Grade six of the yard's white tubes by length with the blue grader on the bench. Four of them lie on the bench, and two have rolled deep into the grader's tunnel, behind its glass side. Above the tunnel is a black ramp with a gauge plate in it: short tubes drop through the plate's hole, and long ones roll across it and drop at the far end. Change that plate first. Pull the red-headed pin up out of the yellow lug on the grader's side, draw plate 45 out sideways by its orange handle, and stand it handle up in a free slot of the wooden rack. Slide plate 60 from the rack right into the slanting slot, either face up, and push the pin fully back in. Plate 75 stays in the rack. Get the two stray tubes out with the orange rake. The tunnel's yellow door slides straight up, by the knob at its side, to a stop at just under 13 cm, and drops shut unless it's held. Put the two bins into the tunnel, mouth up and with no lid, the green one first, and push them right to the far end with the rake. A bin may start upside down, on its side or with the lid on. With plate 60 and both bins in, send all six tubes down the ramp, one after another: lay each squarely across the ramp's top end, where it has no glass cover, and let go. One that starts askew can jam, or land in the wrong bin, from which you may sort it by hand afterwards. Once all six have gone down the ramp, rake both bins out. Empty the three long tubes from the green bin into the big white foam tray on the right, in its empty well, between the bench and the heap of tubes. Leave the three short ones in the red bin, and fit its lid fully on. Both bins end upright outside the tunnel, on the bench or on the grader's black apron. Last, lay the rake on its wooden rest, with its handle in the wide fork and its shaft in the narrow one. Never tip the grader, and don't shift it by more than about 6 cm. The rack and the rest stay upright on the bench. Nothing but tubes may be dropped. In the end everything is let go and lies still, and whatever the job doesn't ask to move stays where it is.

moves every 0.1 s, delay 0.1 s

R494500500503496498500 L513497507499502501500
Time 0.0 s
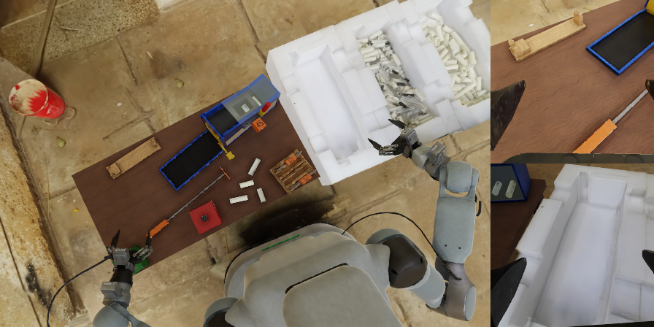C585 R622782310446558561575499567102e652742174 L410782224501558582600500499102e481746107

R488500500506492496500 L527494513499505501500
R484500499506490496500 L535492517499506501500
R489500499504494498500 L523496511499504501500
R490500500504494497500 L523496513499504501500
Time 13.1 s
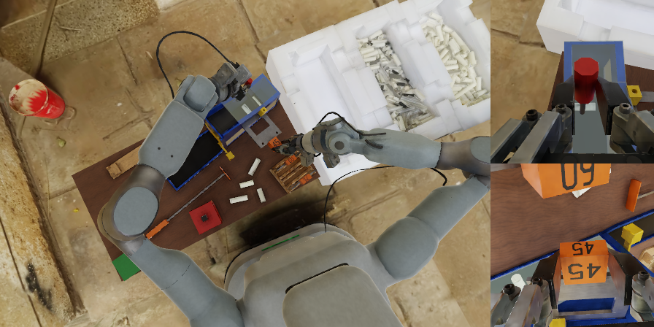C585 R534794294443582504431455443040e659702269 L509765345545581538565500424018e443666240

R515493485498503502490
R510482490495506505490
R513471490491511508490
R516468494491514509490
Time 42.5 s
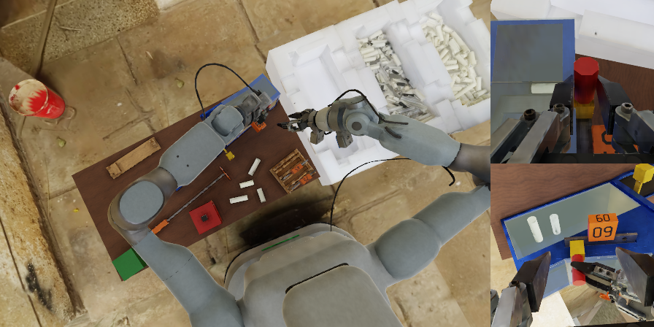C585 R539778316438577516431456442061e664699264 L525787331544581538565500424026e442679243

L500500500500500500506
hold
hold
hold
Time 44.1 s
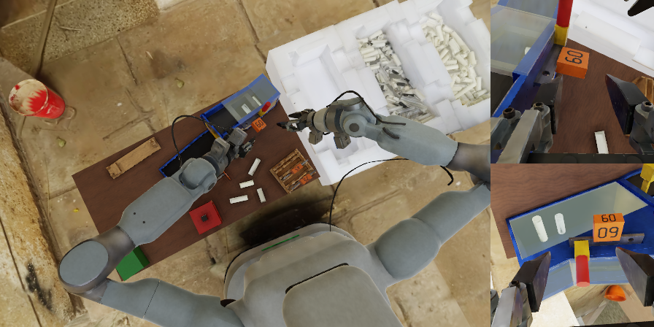C585 R537780315442579518428461443061e662700266 L510777303550568553580487441039e415682208

R477507483501499494500e479503524 L493502475501495495500e488514468
R479508484502499494500 L491503477501496496500e490515467
R477513484503500492500 L486502475501494495500
R469514475503498492500 L481504471501493495500
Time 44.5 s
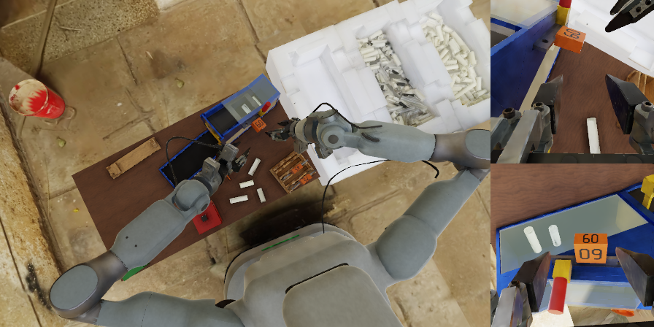C585 R528785309451585521424471442061e652703277 L505778293550563559584483448039e410687193

R480509483502498495500 L489504478500496497500
R479509483501498495500 L488505480500496498500
R476512484502500493500 L482504478501496498500
R468512478502498493500 L477509473500495498500e500511451
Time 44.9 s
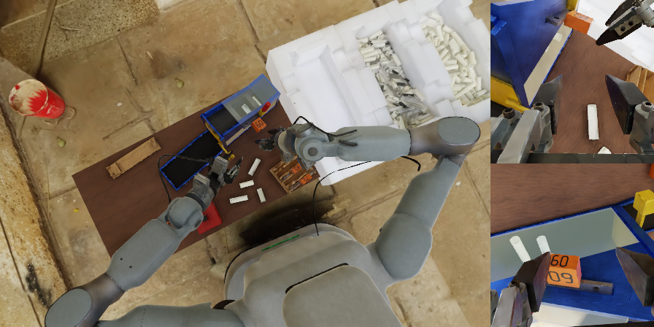C585 R519789302459588523422479440062e639708286 L498779285548560564586481454039e408690178

R480509486502499495500e467517513 L485505482500497499500e501509467
R480508487502499495486e466518510 L486506483499497500500
R475510485501499494486 L481506481499497501500
R468510479501498494490 L476510477498497501500
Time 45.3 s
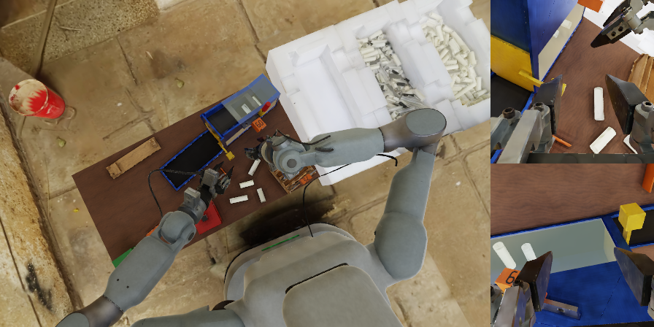C585 R509793295467591525422488439055e623714293 L490782277545560566589480458039e408692164

R480508488501499495500 L485506485
R480510486501498495500 L484507485498498502500
R477513486502498493500 L479509481497499504500
R471515480501497493500e443495507 L476511477496499504500
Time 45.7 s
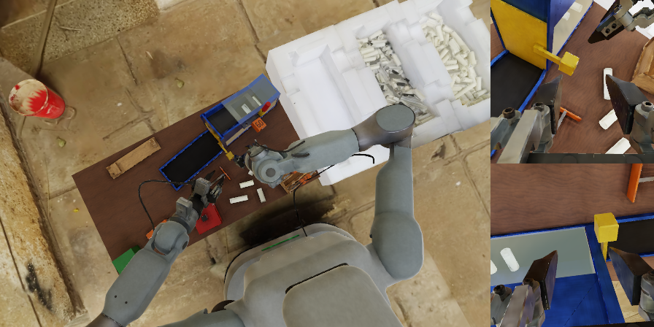C585 R500797289473593526423495437049e606718297 L482786269541564565590482461039e410693152

R482511489501498495500e461486507 L485506485498499502500
R493503500 L484507485497499503500
R499501502 L479511480495501505500
L474512478494501506500
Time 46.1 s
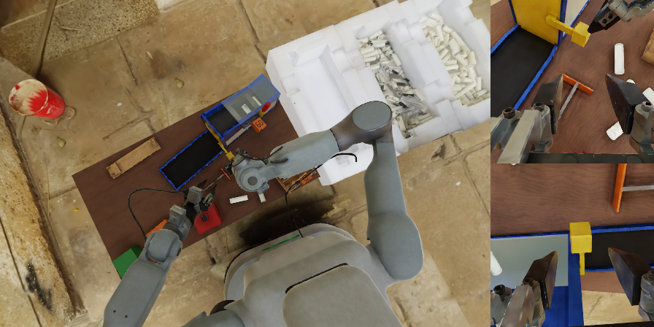C585 R494800286478594526424500435049e592715299 L474790261538569562591484462039e414693142

Re493481505 L482506489497500504500
Re492477506 L482506490496501504505
R500498502 L477510483493503506505
L470512481493503507500
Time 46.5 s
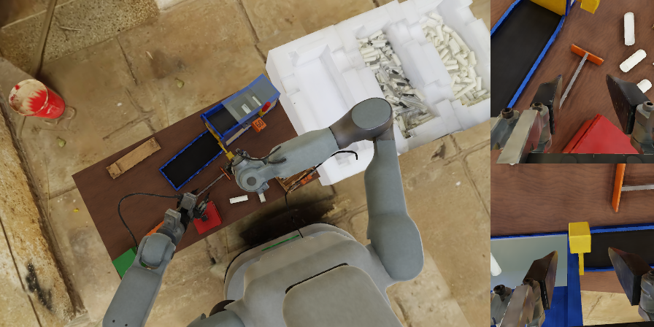C585 R493801286478594526424500435049e591710300 L466795254534576555591488460041e416693136

L481506490496502504500e502496497
Re494486502 L480507490496502505500e500495499
Re493483503 L477511484494505506500
L471513480492506507500
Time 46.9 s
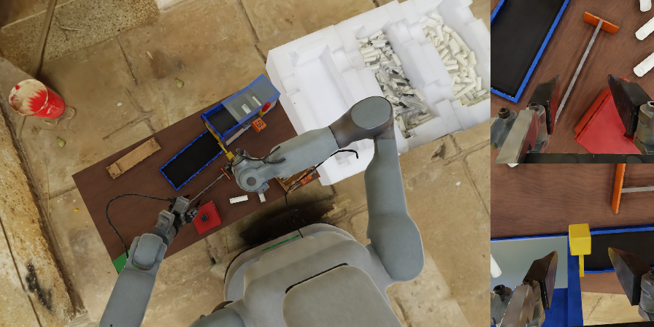C585 R494801285478594526424500435049e590707300 L458799248531583547590492456043e417693134

L480508489496503504500
L481507489497503504500
Re495490501 L476511482495506505500
Re495488501 L470513480494507506500
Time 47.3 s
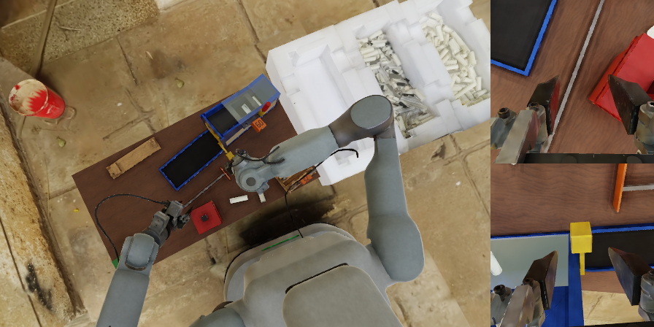C585 R494801285478594526424500435049e589705301 L450803241528588538586495450043e418692133

L480508489496504504500
L481507489497504504500
L476510483496507505500
L470513480495508506500
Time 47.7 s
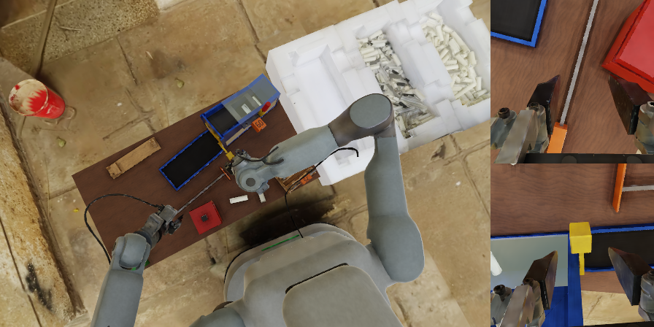C585 R494800285478594526424500435049e588702301 L441807234525592530581497442043e418692133

Re497493501 L480508488497504503500e499495503
Re496492501 L482507488497505503500
L477510483497508505500
L473512481497508505500
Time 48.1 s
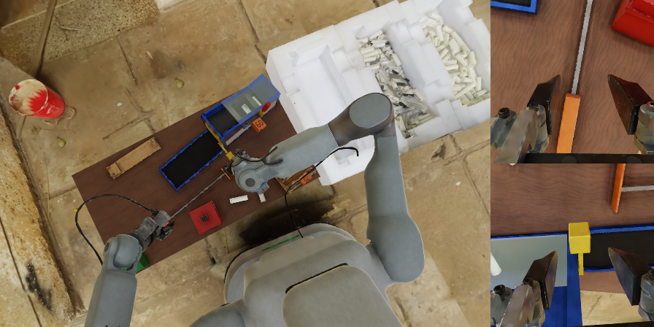C585 R493800285478594526424500435049e587700301 L432811228522595523575499434043e418691134

L482507487497505503500
L485506490498503502500
L486505492499504502500
L486506490498504502500
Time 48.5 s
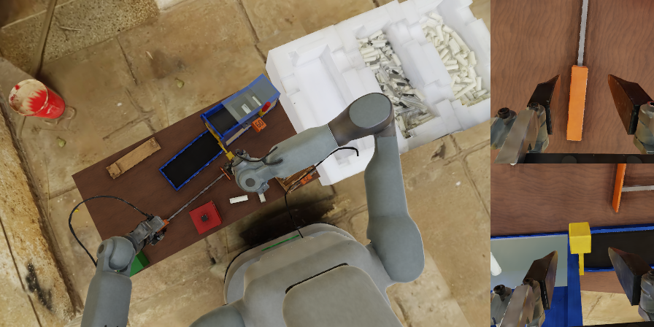C585 R493800285478594526424500435049e587700301 L425814223519597518570500428043e418691134

Re497494500 L489505492498503502500
Re497493500 L491504494499503502500
L493503495
L494503495499502501500
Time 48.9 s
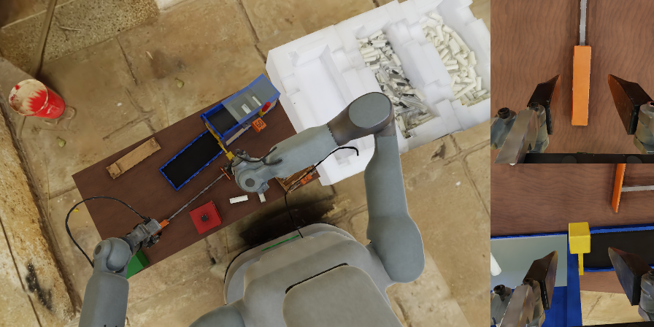C585 R493800285478594526424500435049e587699301 L420816220517597515566500425043e417691134

L495503495
L496502497499501501500
L496502497
L496502497499502500500
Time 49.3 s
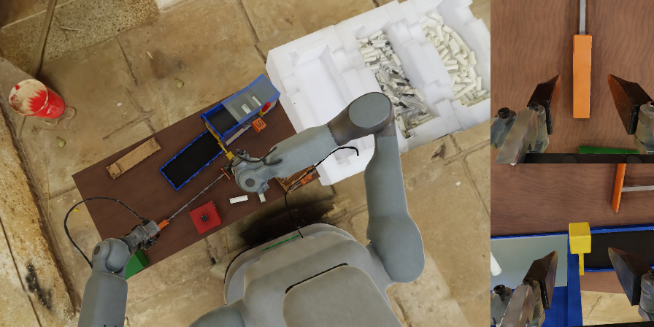C585 R493800285478594526424500435049e586698301 L418817218516598514564501424043e417691134

L497502497
L498501499
hold
hold
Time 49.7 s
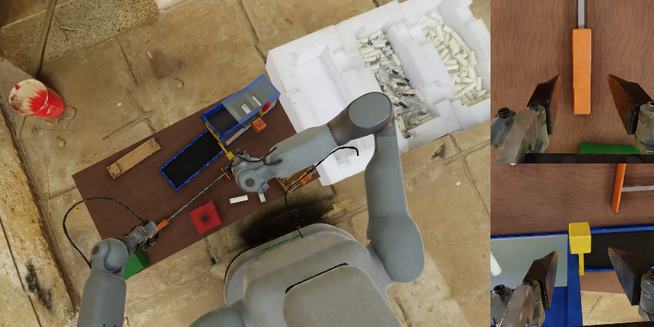C585 R493800285478594526424500435049e586699301 L417817217516598513563500423043e417691135

hold
R498511503 L502509501
R496523506 L503518503
R496530508 L504522502
R496530509 L503522502
R498518506500501499460e499518497 L504522502
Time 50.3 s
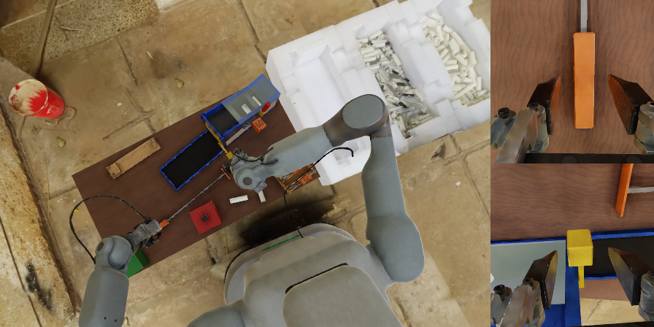C585 R491809287477594526424500435049e585703301 L418824219516598513563500422043e415692139

R501507503500501499460e503513498 L504523502
R500500501500500500463 L502514500500499500460
R499499501500500500477 L500505498500499501460
R499499501500500500477 L499500499500500501467
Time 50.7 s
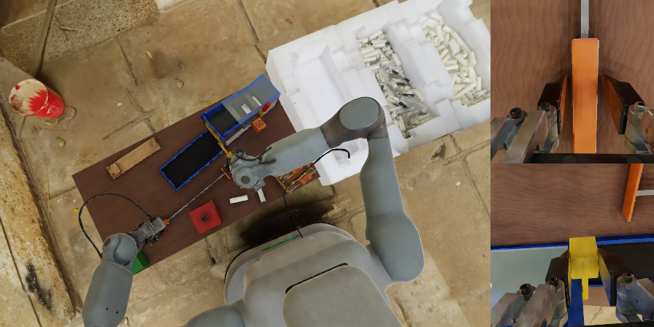C585 R492812288479594526424500435024e584707300 L420831219516598513563500423026e413694144

R499499501500500500477 L500500499500500500481
L500500500500500500481
L500500500500500500481
L499485501
L499471502
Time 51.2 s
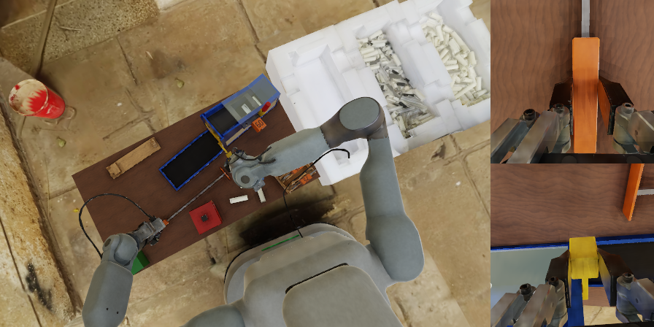C585 R492812288479594526424501435024e584706300 L420830218516598513563500422020e413694144

R499487501 L493472519501499501490
R499474501 L490481533500500502490
R499469501 L488487536
R499470501e508489502 L485491536500499502490
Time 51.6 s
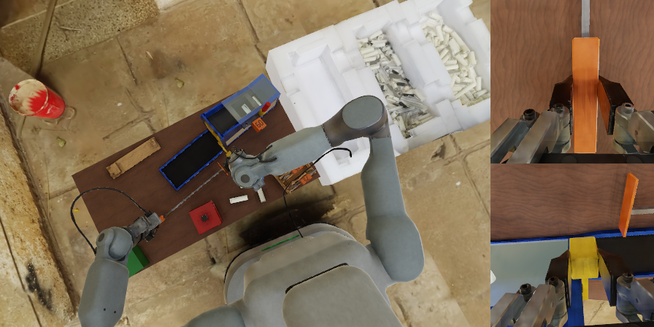C585 R492806288479594526424501436024e585704301 L417822225515598511563499422020e413694144

R499469501e507488502 L483496535
R499471501 L484497535
R499480501 L487497523
R499492501 L490497518e498509510
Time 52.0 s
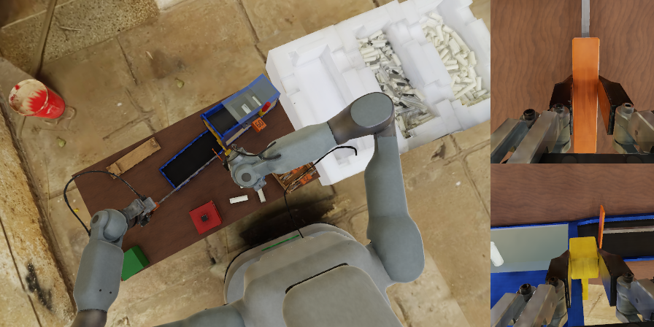C585 R492795288479594526424501435024e587699301 L412820238513599510564500423020e410696154

R499497501 L492497518e499510509
Re498490501 L492497519
Re498488501 L493498514
L494498511
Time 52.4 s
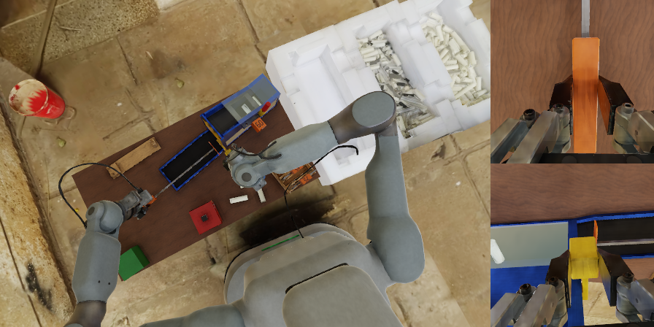C585 R492794288479594525424500435024e587697302 L409820244513599511564500423020e409699158

L495498510
L495497509501499500490
L496497509
L497497508
